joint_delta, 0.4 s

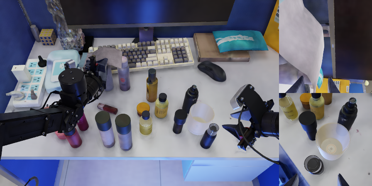R joints -8 76 58 -40 -39 -47, 328 -234 166, 45 56 -69, 77 -64 -1, 47. L joints -18 108 59 43 -1 -84, 525 136 173, 95 -30 -13, 10 -9 99, 31. Camera 5 -2 710, 60 3 -80, 4 -100 -1

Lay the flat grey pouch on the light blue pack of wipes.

R500500500500500500499 L499530538488499502469
